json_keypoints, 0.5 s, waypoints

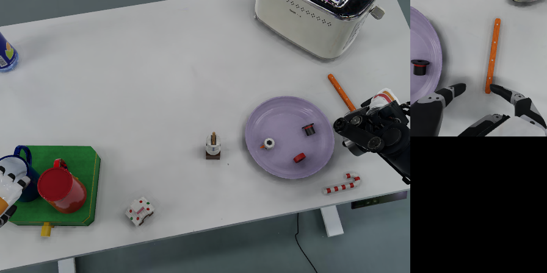R 505 -401 51, 37 22 -90, 41 -91 -5, 33, tips -8 104 205, -9 160 209, -16 119 145, -37 124 145, -55 128 144. L 392 307 183, 25 -1 -97, 73 -65 20, 33, tips -16 117 185, -11 178 186, 1 134 131, 21 141 129, 39 150 128. Camera 148 9 948, 37 -7 -93, -18 -98 0
{"right": {"points": [460.8, -427.1, 159.5, 494.5, -377.0, 52.5, 516.2, -425.3, 49.8], "thumb": [-7.5, 103.6, 204.5], "index": [-8.9, 159.9, 208.9], "middle": [-16.1, 118.9, 144.6], "ring": [-36.5, 123.5, 144.8], "little": [-54.9, 128.1, 144.2]}, "left": {"points": [361.9, 309.0, 299.2, 411.8, 289.9, 188.5, 372.8, 324.8, 177.8], "thumb": [-16.2, 116.8, 184.9], "index": [-11.4, 178.4, 185.7], "middle": [1.2, 134.2, 131.1], "ring": [20.7, 141.0, 129.4], "little": [38.6, 149.8, 128.2]}}

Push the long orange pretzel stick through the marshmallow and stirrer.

{"right": {"points": [460.8, -438.7, 148.2, 498.4, -392.2, 41.2, 515.2, -438.9, 38.4], "middle": [-16.1, 119.0, 144.5]}, "left": {"points": [361.8, 308.7, 299.3, 413.3, 288.3, 189.0, 371.3, 326.0, 177.4], "index": [-11.3, 177.8, 185.5]}}
